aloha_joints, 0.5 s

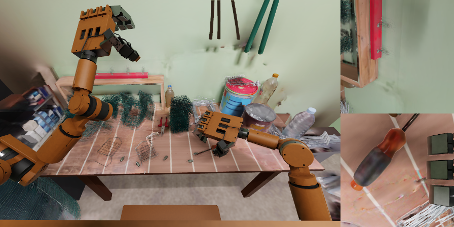R joints 114 -73 -97 -110 -112 -63 127, 469 -206 50, -2 -32 -95, -100 -7 5, 57, tips -135 -50 133, -157 -113 132, -135 -143 130, -112 -169 117. L joints -135 -74 -50 106 -126 42 -83, 662 168 438, 41 -38 -83, 79 60 12, 115, tips -130 41 142, -208 171 110, -183 201 106, -153 224 96. Torso joints 390. Base. Head 0 43. Camera 84 2 627, 73 0 -68, 0 -100 0
[-2.354, -1.298, -0.872, 1.853, -2.195, 0.737, -1.454, 0.95, -0.130, 0.041, 0.142, -0.208, 0.171, 0.110, -0.183, 0.201, 0.106, -0.153, 0.224, 0.096, 1.985, -1.269, -1.696, -1.912, -1.947, -1.093, 2.216, 0.50, -0.135, -0.050, 0.133, -0.157, -0.113, 0.132, -0.135, -0.143, 0.130, -0.112, -0.169, 0.117, 0.390, 0.000, 0.000, 0.000, 0.000, 0.751]

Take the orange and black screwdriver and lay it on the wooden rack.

[-2.354, -1.298, -0.872, 1.853, -2.195, 0.737, -1.454, 0.94, -0.130, 0.041, 0.142, -0.207, 0.170, 0.111, -0.183, 0.201, 0.106, -0.153, 0.224, 0.096, 1.911, -1.253, -1.655, -1.959, -1.939, -1.031, 2.178, 0.49, -0.135, -0.050, 0.133, -0.157, -0.113, 0.132, -0.135, -0.143, 0.130, -0.112, -0.169, 0.116, 0.390, 0.000, 0.000, 0.000, 0.000, 0.750]
